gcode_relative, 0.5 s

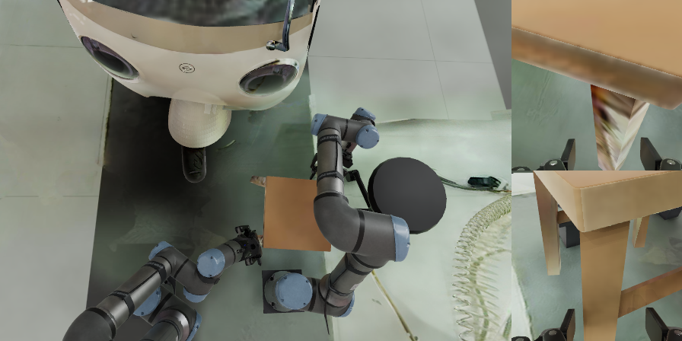R 400 -385 314, -60 43 -68, 46 88 14, 66. L 185 -133 278, 32 -54 -78, -94 -28 -20, 62. Camera 7 6 1596, 32 -11 -94, -3 -99 10

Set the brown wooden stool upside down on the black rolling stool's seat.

T1 G91 G1 X8.3 Y-27.8 Z89.1 A2.5 B-12.9 C-2.7 S47.1
T2 G91 G1 X42.5 Y-16.1 Z43.4 A-0.6 B-15.7 C-4.0 S47.4
